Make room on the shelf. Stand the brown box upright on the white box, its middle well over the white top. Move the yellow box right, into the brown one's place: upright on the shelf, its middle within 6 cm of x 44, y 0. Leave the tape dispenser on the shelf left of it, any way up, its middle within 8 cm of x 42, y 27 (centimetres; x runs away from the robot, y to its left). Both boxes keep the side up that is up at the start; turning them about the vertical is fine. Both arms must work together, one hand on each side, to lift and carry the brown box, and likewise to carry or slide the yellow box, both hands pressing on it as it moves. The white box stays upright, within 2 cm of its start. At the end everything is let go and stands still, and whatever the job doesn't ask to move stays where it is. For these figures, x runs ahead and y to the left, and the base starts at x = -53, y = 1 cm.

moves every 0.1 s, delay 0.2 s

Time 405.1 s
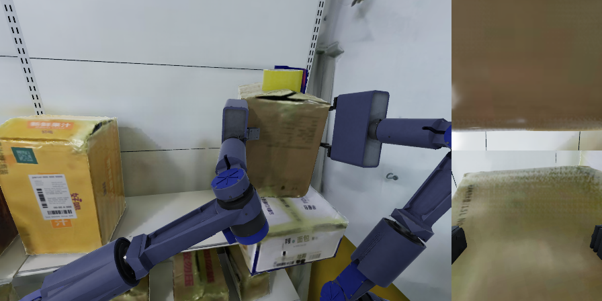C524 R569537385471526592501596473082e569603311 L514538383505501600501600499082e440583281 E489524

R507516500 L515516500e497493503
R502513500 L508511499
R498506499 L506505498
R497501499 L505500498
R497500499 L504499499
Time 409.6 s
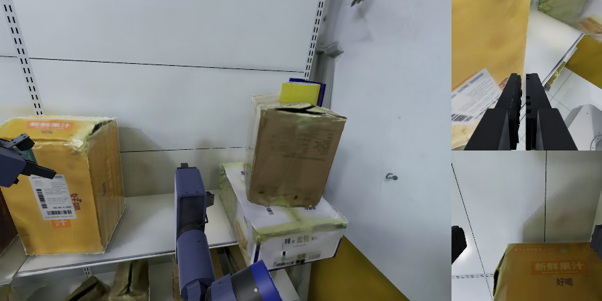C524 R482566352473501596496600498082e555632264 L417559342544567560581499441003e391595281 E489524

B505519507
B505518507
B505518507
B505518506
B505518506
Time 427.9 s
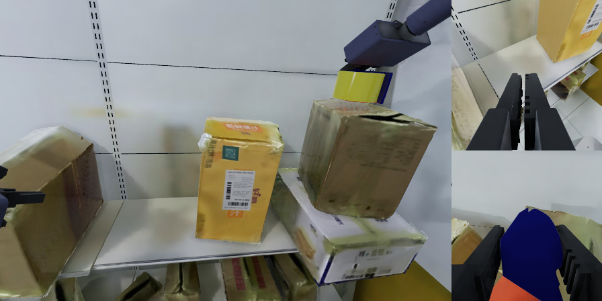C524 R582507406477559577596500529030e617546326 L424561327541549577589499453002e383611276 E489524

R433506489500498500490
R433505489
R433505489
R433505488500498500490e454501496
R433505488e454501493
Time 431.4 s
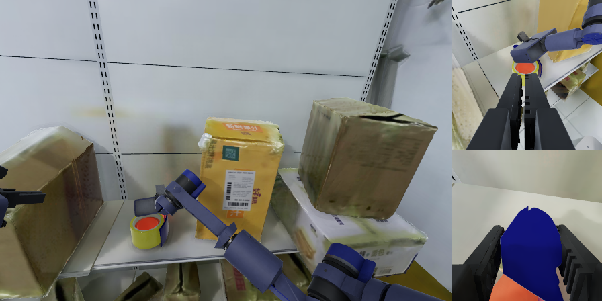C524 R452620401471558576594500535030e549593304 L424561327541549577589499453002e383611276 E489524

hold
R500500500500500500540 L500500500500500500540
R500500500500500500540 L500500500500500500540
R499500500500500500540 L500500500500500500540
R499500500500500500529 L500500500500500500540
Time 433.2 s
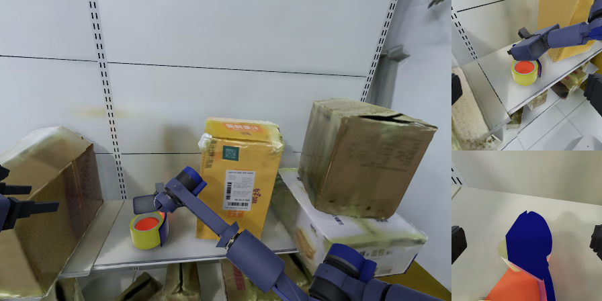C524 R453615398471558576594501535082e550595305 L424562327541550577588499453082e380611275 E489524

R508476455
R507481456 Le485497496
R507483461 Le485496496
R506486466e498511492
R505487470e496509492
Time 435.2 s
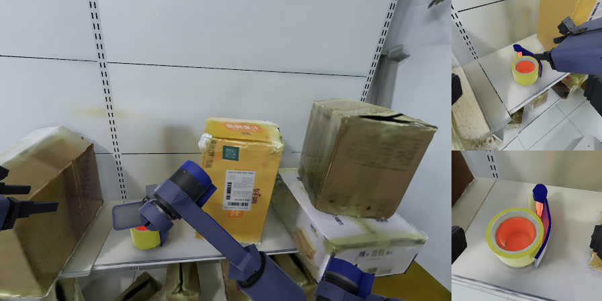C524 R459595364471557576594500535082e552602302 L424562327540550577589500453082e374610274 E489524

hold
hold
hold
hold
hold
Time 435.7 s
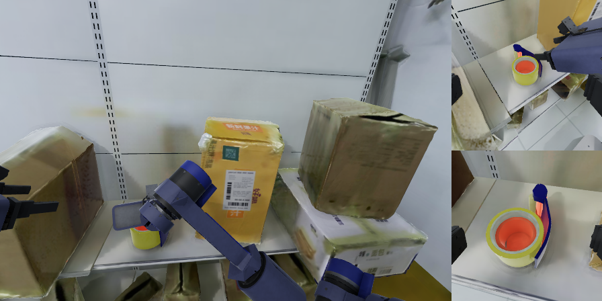C524 R459595364471557576594500535082e552602302 L424562327540550577589500453082e374610274 E489524

done
